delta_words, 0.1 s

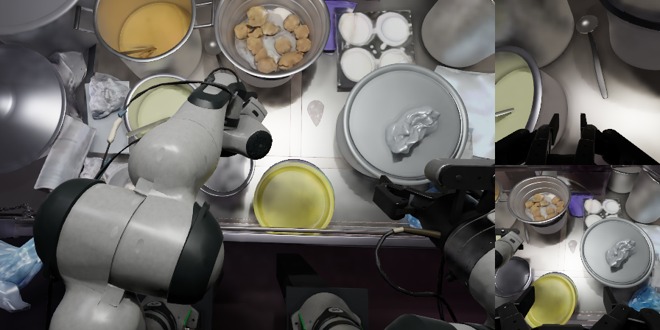R 264 516 40, 1 87 49, 100 0 -3, 89. L -98 964 294, -33 82 47, 94 30 13, 32. Camera 1113, -1 99 13, 100 1 0

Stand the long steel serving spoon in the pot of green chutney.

L right 11 down 22 away 25 tipaway 6 ccw 1 tipright 3 open 1
